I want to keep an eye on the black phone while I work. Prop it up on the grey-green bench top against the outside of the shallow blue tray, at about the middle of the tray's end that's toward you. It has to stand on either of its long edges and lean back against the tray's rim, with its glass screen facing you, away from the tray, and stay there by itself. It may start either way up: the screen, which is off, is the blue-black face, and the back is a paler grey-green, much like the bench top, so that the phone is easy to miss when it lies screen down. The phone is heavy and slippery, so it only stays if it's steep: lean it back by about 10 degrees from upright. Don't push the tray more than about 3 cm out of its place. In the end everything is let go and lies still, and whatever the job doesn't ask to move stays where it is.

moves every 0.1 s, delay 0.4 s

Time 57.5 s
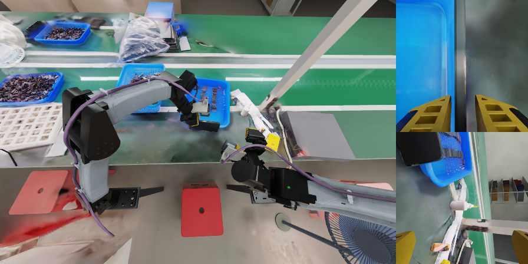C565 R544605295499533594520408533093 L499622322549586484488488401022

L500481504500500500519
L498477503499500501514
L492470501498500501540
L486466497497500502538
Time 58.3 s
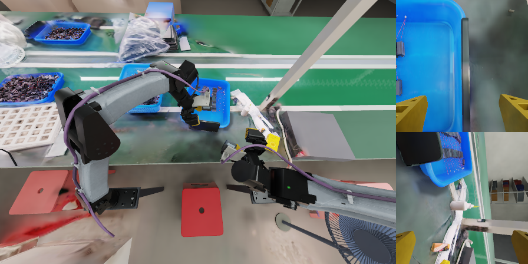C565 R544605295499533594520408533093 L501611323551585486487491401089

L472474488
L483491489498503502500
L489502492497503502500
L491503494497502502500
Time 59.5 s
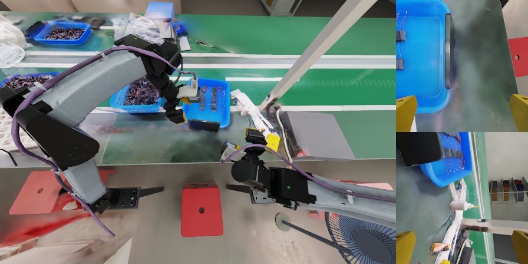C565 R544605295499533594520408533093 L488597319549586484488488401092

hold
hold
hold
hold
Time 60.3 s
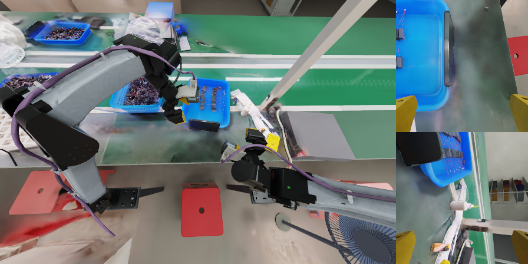C565 R544605295499533594520408533093 L487597319549586483487488402092

hold
hold
hold
hold
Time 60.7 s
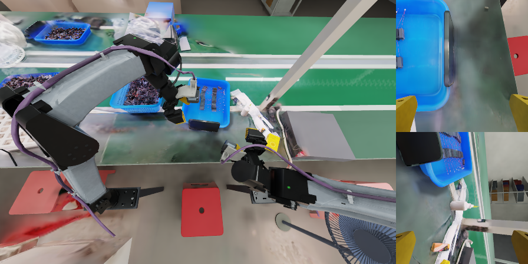C565 R544605295499533594520408533093 L487597319549586483487488402092

done
